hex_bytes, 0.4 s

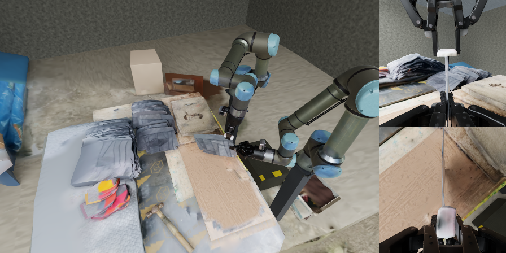R 209 837 795, -9 99 6, 41 -2 91, 31. L 234 919 783, -94 5 33, 33 4 94, 5. Camera 1057, 0 70 72, 100 0 0

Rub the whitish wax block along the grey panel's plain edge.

8797F48067F871F7F5FFF8047FF802800800800FEF
